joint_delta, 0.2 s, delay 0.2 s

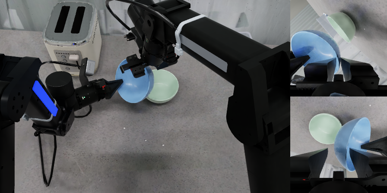R joints 29 126 109 -57 5 4, 440 -35 184, 25 7 -97, -39 92 -4, 47. L joints -9 133 51 68 45 -37, 448 56 116, 56 -80 -20, 45 50 -74, 11. Camera -5 1 748, 54 -3 -84, -3 -100 2

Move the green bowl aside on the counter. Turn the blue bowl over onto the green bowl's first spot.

R497521487535492496497 L500500500500500500489
